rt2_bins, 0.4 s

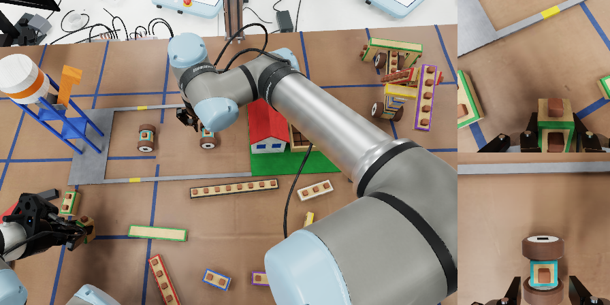R 612 86 75, 0 0 -100, 3 -100 0, 48. L 331 400 64, 31 -33 -89, -48 -87 15, 32. Camera 192 -19 828, 41 5 -91, 0 -100 -5

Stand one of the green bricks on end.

0 128 128 128 128 128 128 114 129 130 131 107 77 112 255
